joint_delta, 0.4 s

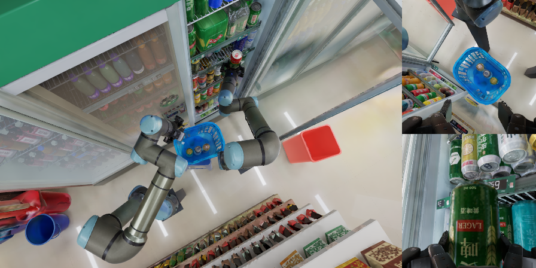R joints 68 -92 131 -198 -112 9, 530 -491 1297, 67 -66 -34, 71 71 0, 65. L joints 33 -107 95 -93 -99 -88, 307 2 1368, -1 -29 -96, -51 83 -24, 65. Camera 49 18 2397, 18 -10 -98, -50 -87 0

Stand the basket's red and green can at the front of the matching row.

R501515483499499501460 L500500500500500500499
